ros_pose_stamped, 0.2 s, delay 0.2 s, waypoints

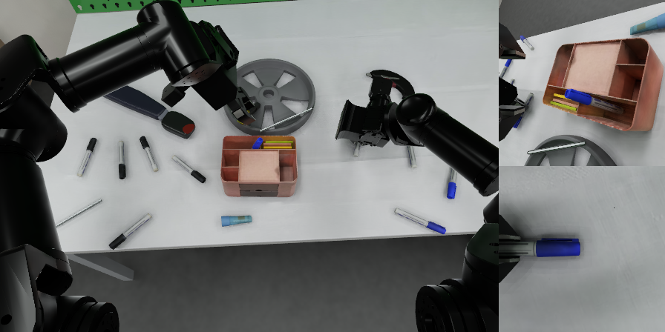R 500 -300 19, 24 -8 -97, -33 -94 -1, 14. L 461 15 230, -20 -54 -82, 97 3 -25, 46. Camera -1 -1 857, 46 2 -89, -3 -100 -4
right_pose: {position: {x: 0.4996, y: -0.2995, z: 0.0192}, orientation: {x: 0.977, y: -0.169, z: 0.128, w: 0.019}}
right_gripper: {position: 0.0141}
left_pose: {position: {x: 0.4609, y: 0.0152, z: 0.2300}, orientation: {x: 0.637, y: 0.711, z: -0.278, w: 0.111}}
left_gripper: {position: 0.0456}

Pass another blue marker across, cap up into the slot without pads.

right_pose: {position: {x: 0.4991, y: -0.2996, z: 0.0276}, orientation: {x: 0.977, y: -0.169, z: 0.128, w: 0.019}}
right_gripper: {position: 0.0000}
left_pose: {position: {x: 0.4606, y: 0.0153, z: 0.2301}, orientation: {x: 0.636, y: 0.711, z: -0.278, w: 0.112}}
left_gripper: {position: 0.0460}
